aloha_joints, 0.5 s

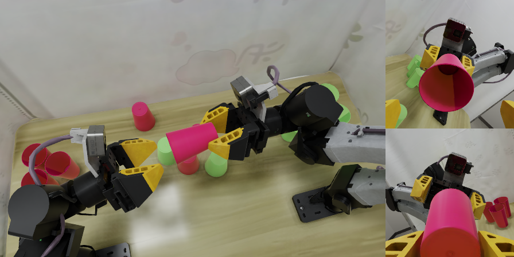R joints 39 73 20 67 -52 36, 159 -15 255, -3 99 16, 90 10 -42, 45. L joints -25 34 11 34 53 -54, 144 95 257, 20 -97 11, -71 -6 70, 87. Camera -5 61 713, 37 -10 -92, -25 -97 0
[-0.444, 0.602, 0.191, 0.600, 0.917, -0.943, 0.93, 0.674, 1.271, 0.350, 1.166, -0.916, 0.627, 0.47]

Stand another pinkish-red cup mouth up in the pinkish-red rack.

[-0.640, 0.826, 0.249, 0.713, 0.737, -0.880, 0.94, 0.674, 1.271, 0.350, 1.166, -0.916, 0.627, 0.37]
